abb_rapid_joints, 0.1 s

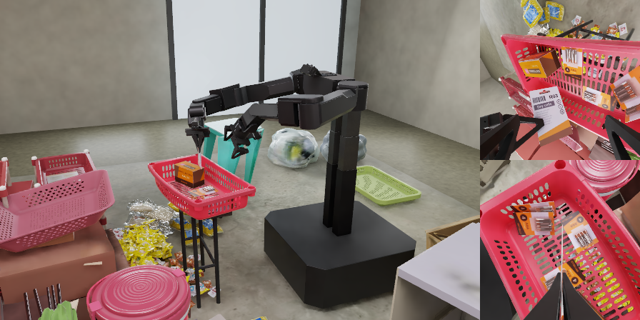R joints -79 14 80 -47 -80 39 59, 602 -3 206, 11 51 -85, 95 -32 -7, 2. L joints 90 -36 -98 102 -23 -43 10, 483 61 224, 33 -52 -78, -7 81 -58, 93. Camera 1013 1695 797, -31 -89 -34, -94 33 0
T_ROB_R: MoveAbsJ [-78.6,13.9,79.5,-46.6,-80.1,39.2,59.4], vmax, fine, tool0;
T_ROB_R: g_MoveTo 1.9;
T_ROB_L: MoveAbsJ [90.4,-35.7,-98.0,101.9,-23.0,-43.3,10.0], vmax, fine, tool0;
T_ROB_L: g_MoveTo 93.2;

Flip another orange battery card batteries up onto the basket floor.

T_ROB_R: MoveAbsJ [-79.9,13.9,81.2,-43.3,-74.0,43.1,55.9], vmax, fine, tool0;
T_ROB_R: g_MoveTo 0.0;
T_ROB_L: MoveAbsJ [90.5,-35.6,-98.4,101.9,-23.0,-44.0,9.9], vmax, fine, tool0;
T_ROB_L: g_MoveTo 94.2;
